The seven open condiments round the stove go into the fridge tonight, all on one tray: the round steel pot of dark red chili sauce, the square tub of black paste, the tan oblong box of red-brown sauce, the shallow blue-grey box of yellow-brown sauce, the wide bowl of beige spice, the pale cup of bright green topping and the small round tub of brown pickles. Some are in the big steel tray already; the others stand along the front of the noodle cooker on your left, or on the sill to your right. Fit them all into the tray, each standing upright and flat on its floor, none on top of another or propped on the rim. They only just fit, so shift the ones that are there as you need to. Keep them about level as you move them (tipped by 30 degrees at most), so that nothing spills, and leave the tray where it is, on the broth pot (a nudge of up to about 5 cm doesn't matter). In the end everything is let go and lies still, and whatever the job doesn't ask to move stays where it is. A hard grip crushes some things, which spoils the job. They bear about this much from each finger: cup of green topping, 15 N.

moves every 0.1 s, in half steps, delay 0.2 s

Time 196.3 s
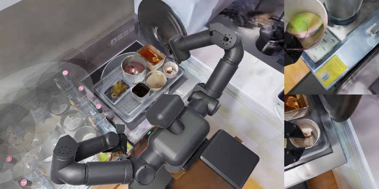C561 R558769463521595524543513411020e595662408 L458813324478598503598522502003e425693285

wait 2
L513482516500506500500
L527466532500514500500
L530458544503522499500
L532458546503524499500
L530458549502526501500
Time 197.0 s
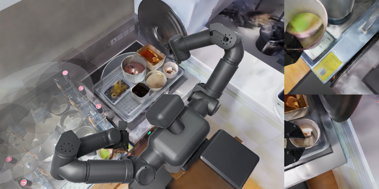C561 R558769463521595524543513411020e595662408 L463808329480598505598520494003e428688289

L529460550502528501500
L525458553502530501500
L526458551502532501500
L522456553504532501500e522476524
L522456553503532499500e520480521
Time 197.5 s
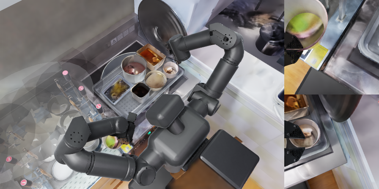C561 R558769463521595524543513411020e595662408 L471797340482598510593520470003e434679299

L519466558502534501500
L518478560503536502500
L518490560502536501500
L518496560500538500500
L516496563500538500500
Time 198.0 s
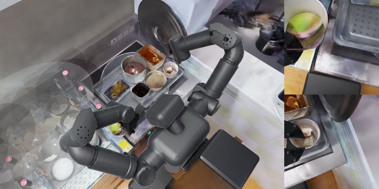C561 R558769463521595524543513411020e595662408 L475790354486598516579521442003e438677306

L516494563501536498500
L513492567501534498500
L513492567500534500500
L509496540500520500500
L507500533501514498500
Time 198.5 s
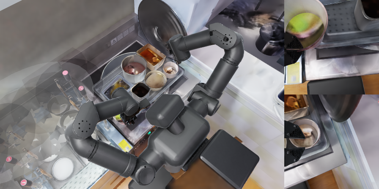C561 R558769463521595524543513411020e595662408 L478789370492598520555521419003e439681314

L502500540500516500500
L504500541500516500500
L503500524500510500500
L502504518500506500500
L504508519501508498500e495518511
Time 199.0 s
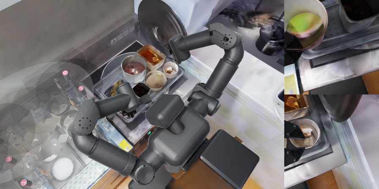C561 R558769463521595524543513411020e595662408 L479789378494598520545521413003e439684318

L502510518499506497500e495520511
L503510514498504499500
L502506516
L503506509500504500500
L501506510
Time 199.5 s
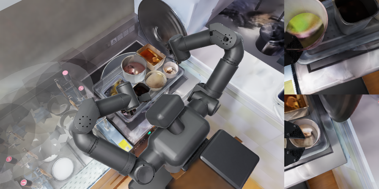C561 R558769463521595524543513411020e595662408 L479790383496598520541520411003e439686320

L502506508500504500500
L502506511
L500504507e495514504
L501502503e493514503
hold
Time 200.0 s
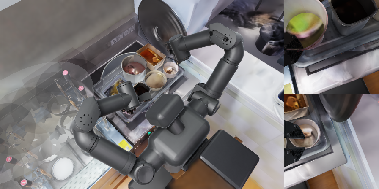C561 R558769463521595524543513411020e595662408 L479791385496598521538521410003e439687322

hold
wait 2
L503524507500504500500
L504550512
L507558504496504499500
L505550503
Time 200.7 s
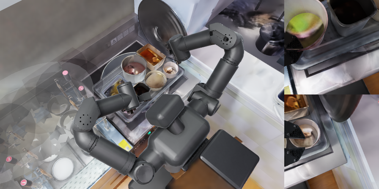C561 R558769463521595524543513411020e595662408 L479796387496598521537521409003e438691323

L502536501
L500528500
L502516501e492526502
L503512499e492524502
L506504499501500498519
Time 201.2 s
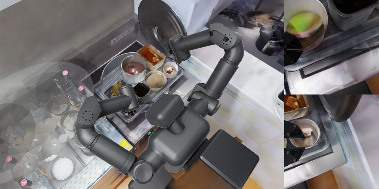C561 R558769463521595524543513411020e595662408 L479804387496598520535520409003e438697327

L503498499501500498518
L502478494500500500514
L504460491500500500505
L504430491502500501531
L504412486500500500530
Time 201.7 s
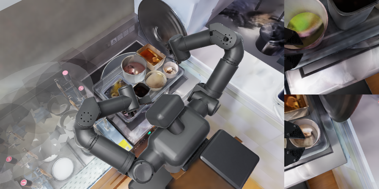C561 R558769463521595524543513411020e595662408 L480801386497598520536520409020e437696325

L502412497502502501521
L499420502503500502508
L499424502
L498424503
L498424503
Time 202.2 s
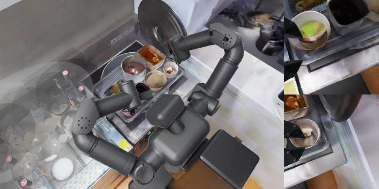C561 R558769463521595524543513411020e595662408 L481781384497598520536520409050e439684319

L497424505
L498454506
L498482506
hold
hold
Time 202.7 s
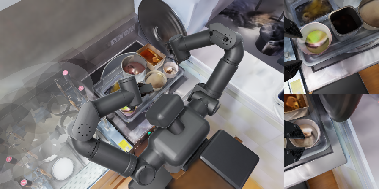C561 R558769463521595524543513411020e595662408 L481767384497598521536520409050e441677313

hold
hold
hold
hold
hold
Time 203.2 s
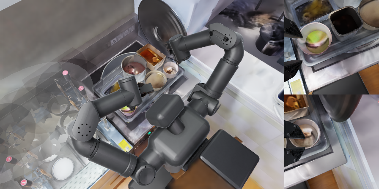C561 R558769463521595524543513411020e595662408 L481767384497598521536521409050e441677313

hold
hold
hold
hold
hold
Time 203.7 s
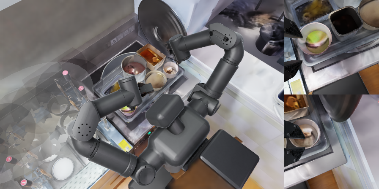C561 R558769463521595524543513411020e595662408 L481767384496598521536521409050e441677313

done
